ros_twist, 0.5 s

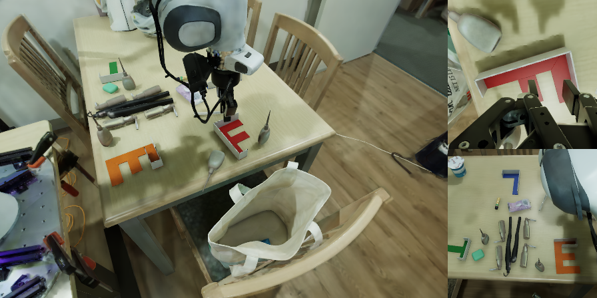R 616 23 103, 0 -1 -100, 26 97 -1, 33. Camera 353 -426 584, 31 54 -78, 87 -50 0

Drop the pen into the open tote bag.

twist: {linear: {x: 0.031, y: 0.176, z: -0.015}, angular: {x: 0.01, y: -0.01, z: -0.22}}
gripper: {position: 0.032}
